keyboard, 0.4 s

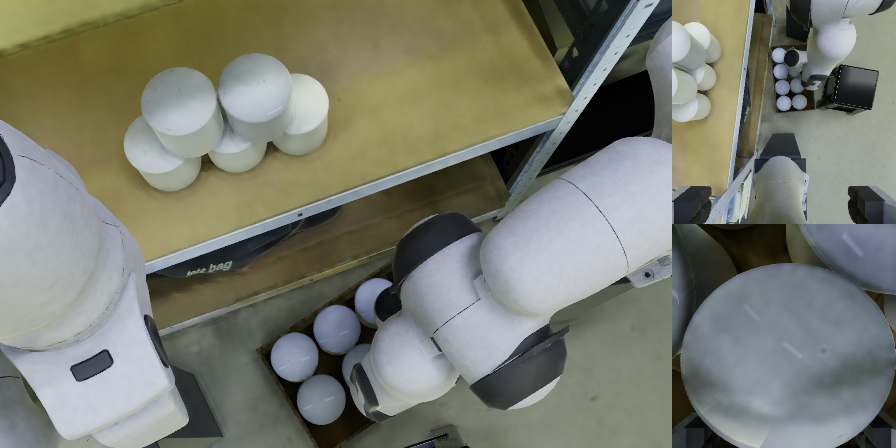R 164 1324 160, 25 96 -13, 47 -1 88, 77. L -158 503 89, -2 100 2, 47 2 -88, 78. Camera 1409, 0 95 30, 100 0 0

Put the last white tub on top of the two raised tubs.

R> d10 r36 s2 q1 x17
